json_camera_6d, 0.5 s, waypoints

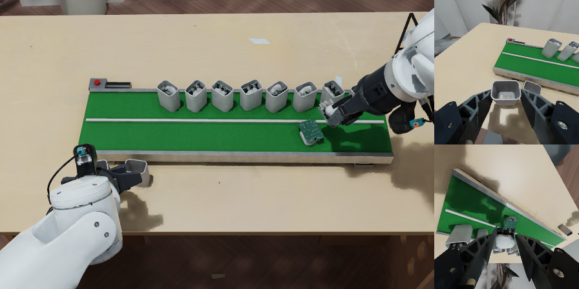R 230 -46 942, -40 32 86, -80 33 -49, 34. L -212 58 909, -17 -18 97, 97 -23 13, 42. Camera 869, -2 -57 -82
{"right": {"position": [0.230, -0.046, 0.942], "rotation": [0.444, 0.887, -0.128, -0.804, 0.331, -0.494], "gripper": 0.034}, "left": {"position": [-0.212, 0.058, 0.909], "rotation": [-0.198, -0.958, -0.209, 0.965, -0.228, 0.128], "gripper": 0.042}}

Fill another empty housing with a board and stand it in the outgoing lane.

{"right": {"position": [0.179, -0.048, 0.921], "rotation": [0.112, 0.975, -0.194, -0.826, -0.017, -0.564], "gripper": 0.000}, "left": {"position": [-0.192, 0.044, 0.906], "rotation": [0.025, -0.978, -0.206, 0.998, 0.035, -0.046], "gripper": 0.000}}
